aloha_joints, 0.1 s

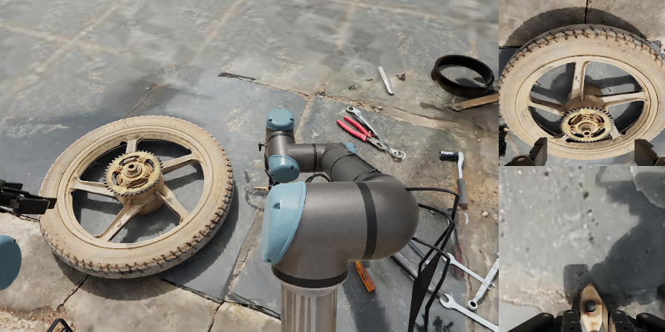R joints 98 -51 87 -126 -90 -77, 656 -72 14, 0 0 -100, -100 8 0, 25. L joints 98 -129 128 -121 -104 21, 331 421 352, 55 -16 -82, 29 96 0, 87. Camera -29 -69 966, 63 7 -78, 12 -99 0
[1.715, -2.256, 2.234, -2.108, -1.812, 0.363, 1.00, 1.718, -0.891, 1.525, -2.202, -1.572, -1.339, 0.29]

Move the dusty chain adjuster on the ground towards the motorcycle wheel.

[1.715, -2.256, 2.234, -2.108, -1.812, 0.363, 1.00, 1.717, -0.894, 1.524, -2.201, -1.571, -1.340, 0.06]
